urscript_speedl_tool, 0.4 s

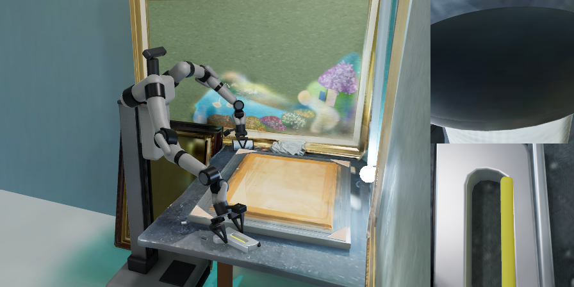R 69 820 1232, 39 83 -39, -69 -1 -72, 89. L 165 809 2187, 10 99 -6, -7 6 100, 74. Camera 847, 0 34 94, 100 0 0

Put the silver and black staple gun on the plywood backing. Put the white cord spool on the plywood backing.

speedl(in_tool([0.001, 0.002, -0.001, 0.00, 0.00, 0.00]), a=5) # right
rq_move(2) # right
speedl(in_tool([0.002, -0.001, 0.000, 0.00, 0.00, 0.00]), a=5) # left
rq_move(42) # left
